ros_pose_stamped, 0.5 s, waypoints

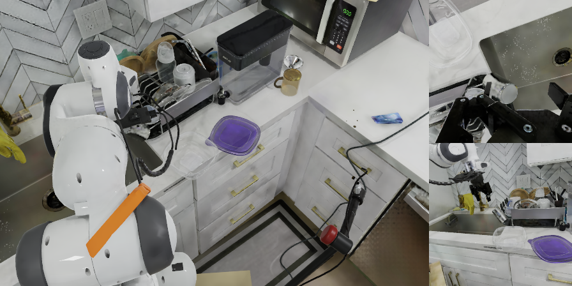R 462 81 196, 17 3 -98, -26 97 -2, 89. Camera -263 -153 1026, 62 -4 -78, -6 -100 0
pose: {position: {x: 0.4619, y: 0.0815, z: 0.1955}, orientation: {x: -0.131, y: 0.987, z: 0.002, w: 0.088}}
gripper: {position: 0.0886}

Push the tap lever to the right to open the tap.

pose: {position: {x: 0.5665, y: 0.2688, z: 0.1971}, orientation: {x: -0.261, y: 0.950, z: 0.056, w: 0.163}}
